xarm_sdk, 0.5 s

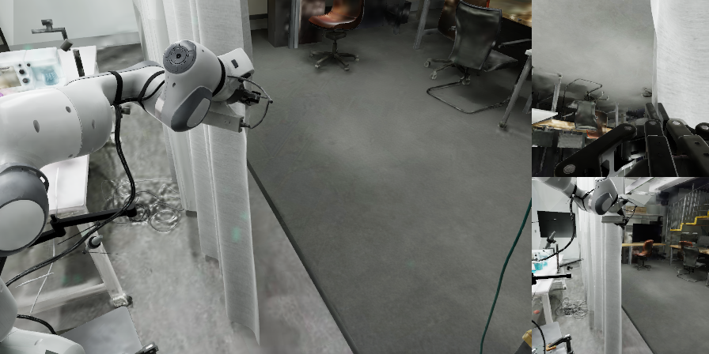R 669 320 542, 65 41 -63, -54 84 -1, 3. Camera 201 -496 1027, 42 66 -62, 84 -54 0
arm.set_servo_cartesian([669.1, 319.5, 541.6, -179.3, 50.6, -146.7])
arm.set_gripper_position(33)

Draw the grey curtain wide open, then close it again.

arm.set_servo_cartesian([670.3, 320.5, 540.7, -179.6, 49.8, -147.4])
arm.set_gripper_position(4)
